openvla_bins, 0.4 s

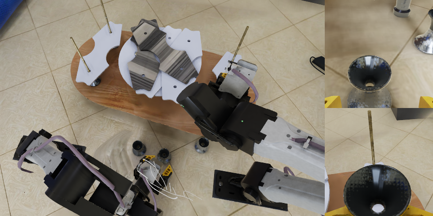R 182 -73 587, 41 -65 65, 90 39 -17, 20. L -7 194 800, 53 -58 62, 84 45 -30, 57. Camera 875, -1 -41 -91

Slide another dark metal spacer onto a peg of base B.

129 148 171 129 128 127 41 135 120 147 129 127 128 152
